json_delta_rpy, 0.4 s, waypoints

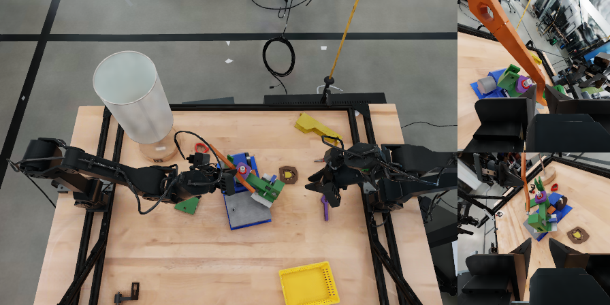R 3 -198 213, 0 76 -65, 81 -38 -45, 27. L 40 19 203, 47 -77 -43, -42 -62 66, 12. Camera -271 15 1049, 40 1 -92, 1 -100 -1

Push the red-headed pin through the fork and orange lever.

{"right": {"position": {"x": -0.2, "y": 0.1, "z": -0.2}, "rotation": {"roll": 0.0, "pitch": 0.0, "yaw": 0.1}}, "left": {"position": {"x": 18.0, "y": -20.6, "z": -1.8}, "rotation": {"roll": -2.4, "pitch": -1.5, "yaw": 5.4}, "grip": 0.00}}
